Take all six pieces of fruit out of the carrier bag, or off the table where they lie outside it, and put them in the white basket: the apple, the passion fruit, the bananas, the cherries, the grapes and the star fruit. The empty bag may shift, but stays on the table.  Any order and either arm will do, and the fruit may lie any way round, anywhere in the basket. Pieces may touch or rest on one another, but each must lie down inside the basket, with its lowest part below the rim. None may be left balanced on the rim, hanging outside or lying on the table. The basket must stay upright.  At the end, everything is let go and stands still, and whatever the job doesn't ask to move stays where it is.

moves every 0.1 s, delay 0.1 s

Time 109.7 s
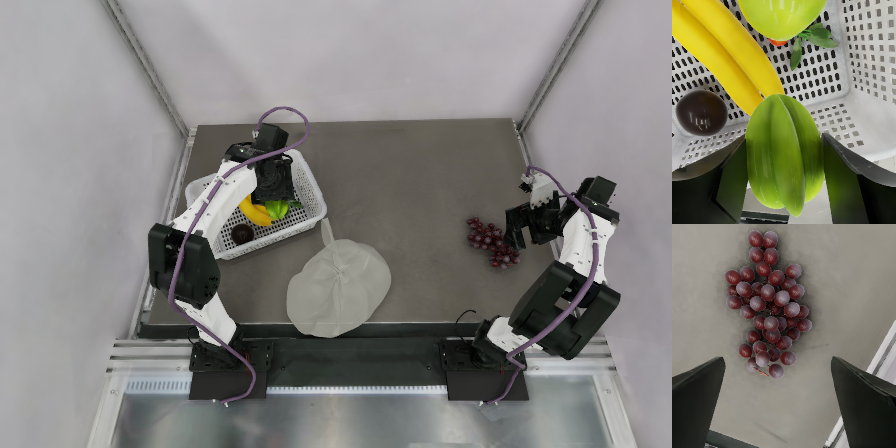C560 R609710363475579557592502539086 L453706386495591542599501511054

L466496518507494498490
L467499519507494498490
L470502521507493498490
L473507523507493498490
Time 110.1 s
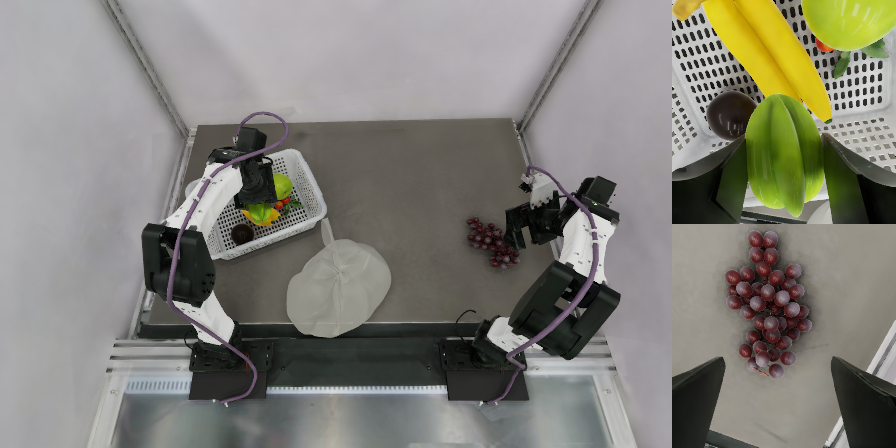C560 R609710363475579557592502539086 L441711386490592538598503519054

L483504522507495498490
L488508522507496499490
L492510522506496499490
L492510521506496499490
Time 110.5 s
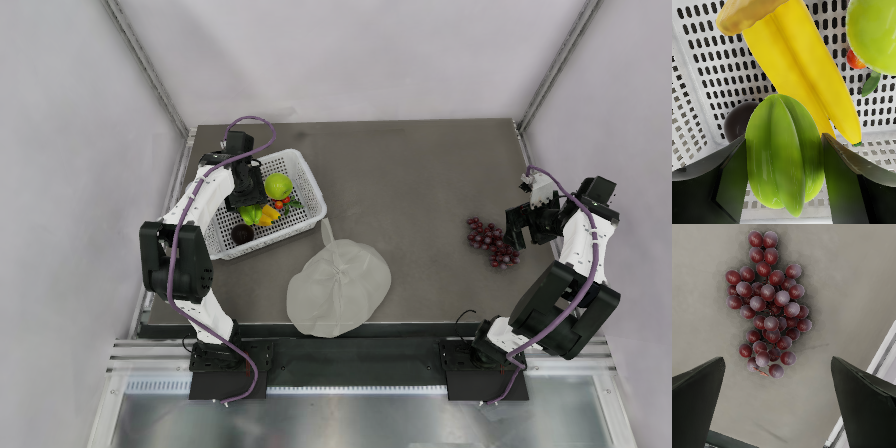C560 R609710363475579557592502539086 L434716387487592537597503525054

L493509521506495499490
L494506520507495499490
L497504520507495499490
L497502520507495499490
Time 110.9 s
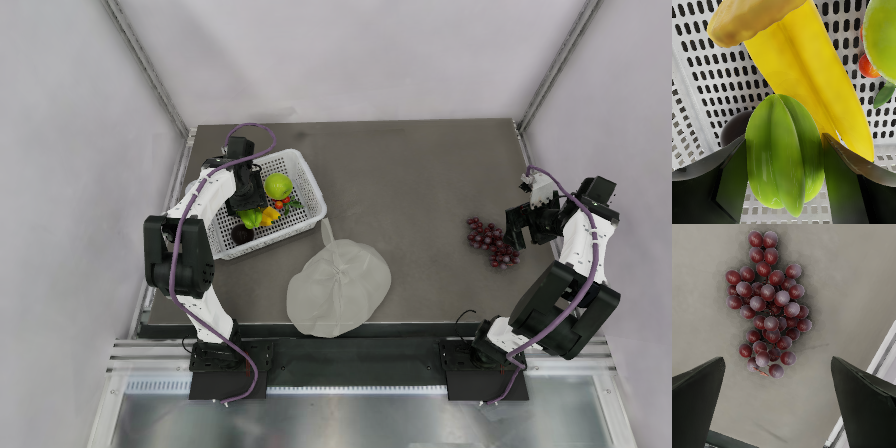C560 R609710363475579557592502539086 L433721388487593535596504527054

L497501520508496499490
L497501518508496500490
L497501518508497500490
L496500518507497500490
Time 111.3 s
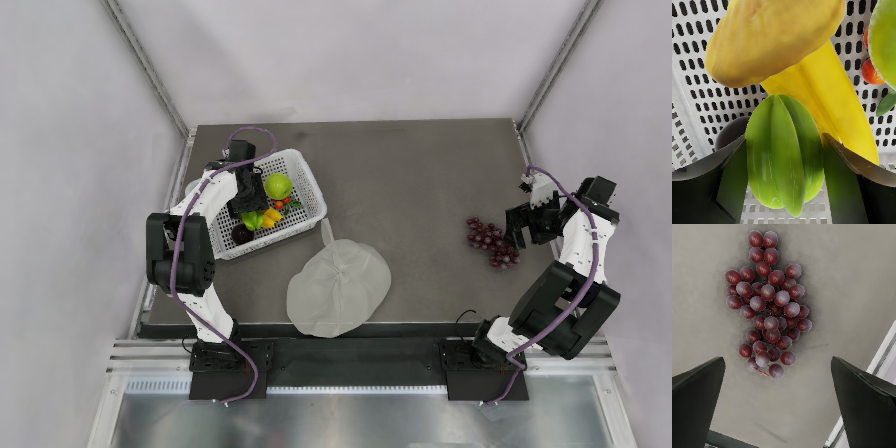C560 R609710363475579557592502539086 L433724388486593535596503528054

L497498517507497500490
L496497516506497500490
L496496515506497500490
L496496514505497500490
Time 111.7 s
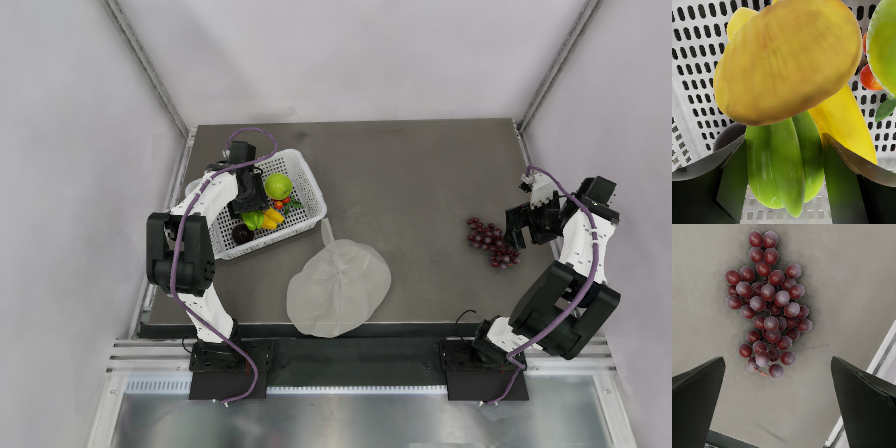C560 R609710363475579557592502539086 L433725389487592536596503528054

L496496514505497500517
L496496514505497500517
L497496513505497500516
L498494512505498500500
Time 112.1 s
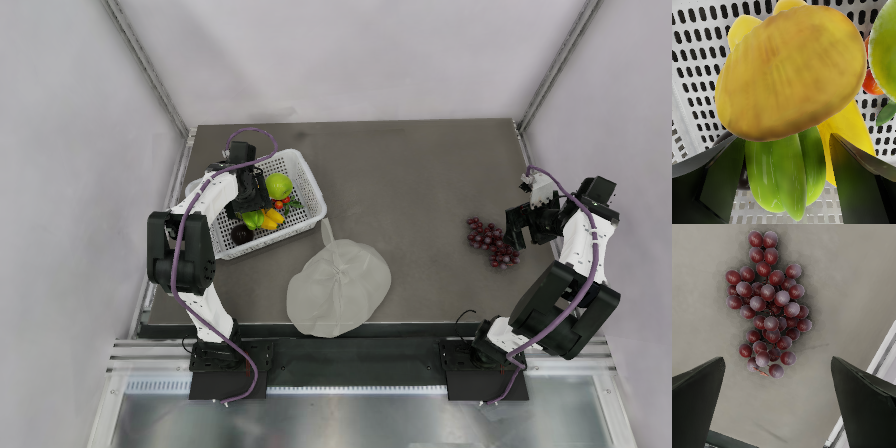C560 R609710363475579557592502539086 L433726390486592537596503530068

L500493510504499499500
L501493507503500499500
L501494505
L501494505
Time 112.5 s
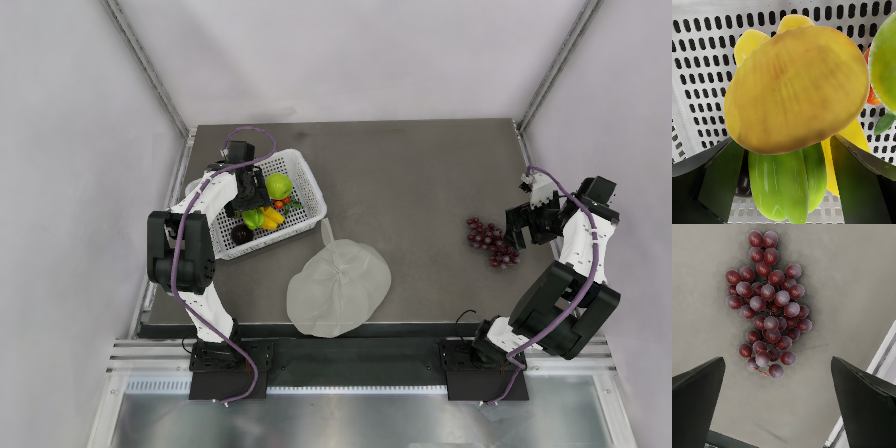C560 R609710363475579557592502539086 L432725391485591538595502531069

L501495504
L501497502
hold
hold
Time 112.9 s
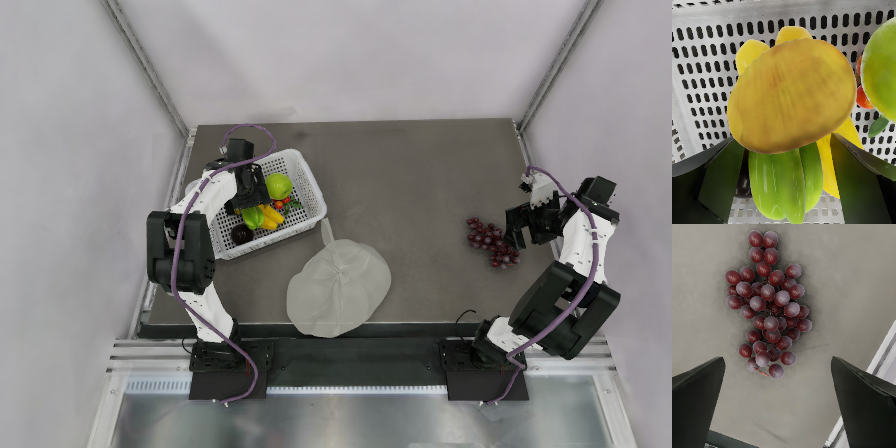C560 R609710363475579557592502539086 L432724393485590540595502531069

hold
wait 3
R499510501498501499500
R499520503496501498500
R499533504493502497500
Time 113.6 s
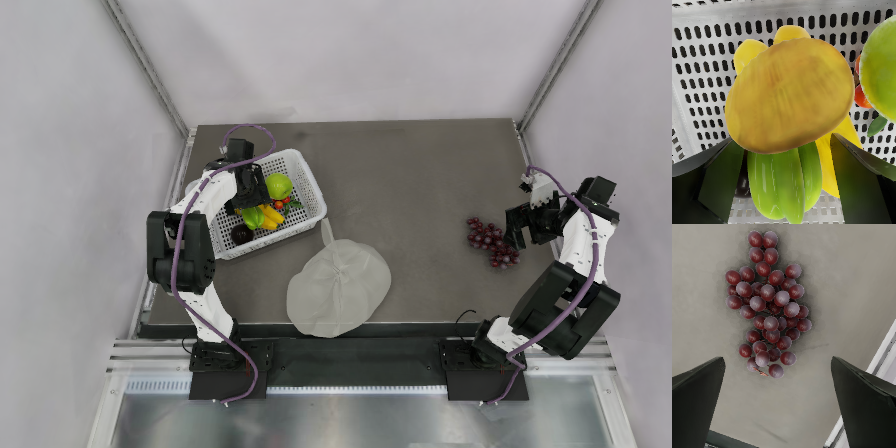C560 R609711363475579557592501538086 L432724393486591540595501531069

R499544504491503497500
R499550505490504497500
R502547505491505496500
R504534506494505495500
